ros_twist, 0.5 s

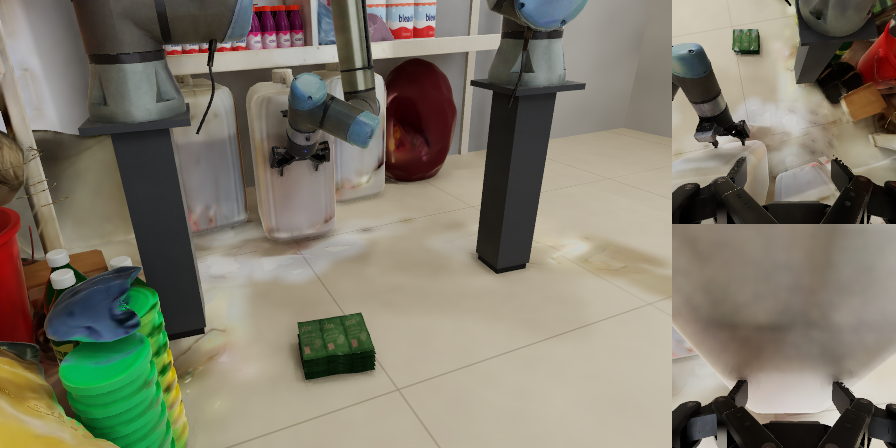R 290 58 211, 67 -3 -75, -3 -100 1, 88. L 288 243 562, -16 2 -99, 10 99 0, 88. Camera -839 280 576, 88 -25 -42, -29 -96 -3

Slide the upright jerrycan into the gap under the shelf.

right_twist: {linear: {x: 0.024, y: -0.003, z: 0.019}, angular: {x: -0.02, y: -0.02, z: 0.02}}
right_gripper: {position: 0.088}
left_twist: {linear: {x: 0.000, y: 0.000, z: 0.000}, angular: {x: 0.00, y: 0.00, z: 0.00}}
left_gripper: {position: 0.088}
